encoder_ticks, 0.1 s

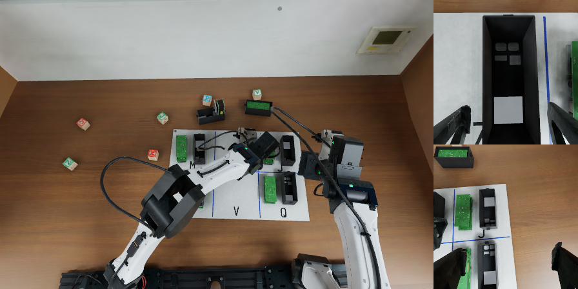R joints -10 61 50 -39 -1 0, 298 -301 191, 63 -10 -77, -16 -99 -1, 80. L joints -50 133 100 -35 -22 -42, 386 -119 33, 51 -4 -86, -5 -100 1, 69. Camera -6 -3 899, 45 -2 -89, -3 -100 0
1929,2738,2619,1605,2038,2044,80,1478,3564,3188,1652,1799,1566,69

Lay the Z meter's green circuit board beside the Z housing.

1929,2738,2619,1605,2038,2044,80,1466,3520,3188,1608,1800,1557,69
